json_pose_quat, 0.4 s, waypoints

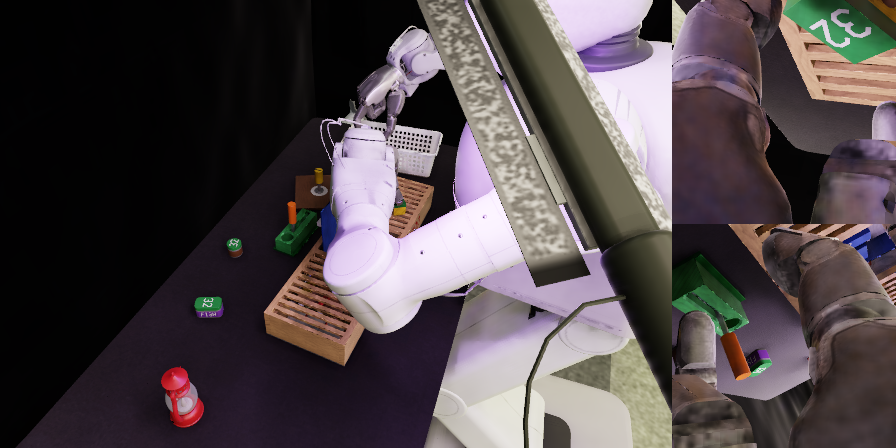R 419 -243 170, -12 32 -94, -94 -34 0, 35, tips -50 -72 200, -47 -116 200, -26 -77 96, -5 -81 91, 14 -87 80. L 323 -110 126, -21 -18 -96, 52 -86 5, 60, tips -49 61 200, -48 131 199, -22 72 103, -2 75 100, 16 82 88. Camera 82 756 804, 30 -69 -66, -91 -40 1
{"right": {"position": [0.419, -0.243, 0.170], "rotation": [0.100, -0.806, 0.566, 0.144], "gripper": 0.035, "thumb": [-0.050, -0.072, 0.200], "index": [-0.047, -0.116, 0.200], "middle": [-0.026, -0.077, 0.096], "ring": [-0.005, -0.081, 0.091], "little": [0.014, -0.087, 0.080]}, "left": {"position": [0.323, -0.110, 0.126], "rotation": [0.060, 0.955, 0.262, -0.127], "gripper": 0.060, "thumb": [-0.049, 0.061, 0.200], "index": [-0.048, 0.131, 0.199], "middle": [-0.022, 0.072, 0.103], "ring": [-0.002, 0.075, 0.100], "little": [0.016, 0.082, 0.088]}}

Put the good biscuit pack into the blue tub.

{"right": {"position": [0.420, -0.243, 0.170], "gripper": 0.038, "thumb": [-0.049, -0.073, 0.200], "index": [-0.047, -0.115, 0.200]}, "left": {"position": [0.316, -0.118, 0.092], "rotation": [0.060, 0.957, 0.256, -0.125], "gripper": 0.062, "index": [-0.048, 0.130, 0.199]}}
